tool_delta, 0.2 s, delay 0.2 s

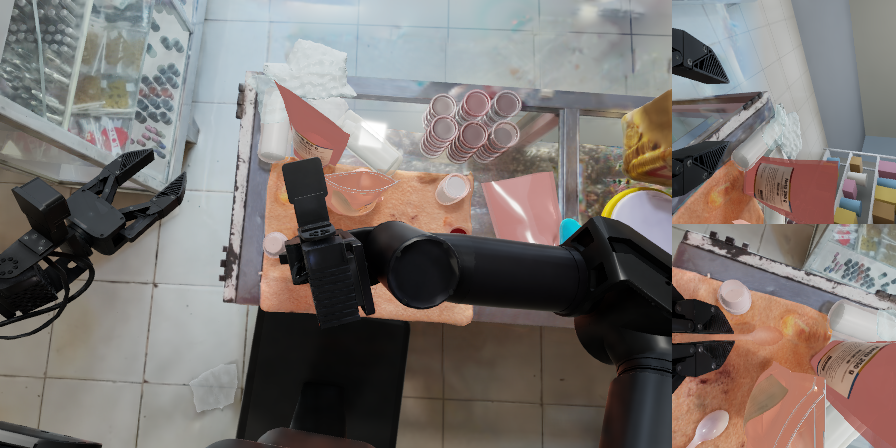R -42 681 64, -14 96 25, 97 8 22, 6. L -269 646 177, 51 47 72, 82 0 -57, 62. Camera 773, 0 99 13, 100 0 0

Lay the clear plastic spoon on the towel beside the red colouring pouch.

R543489542495502535494 L500500500500500500501
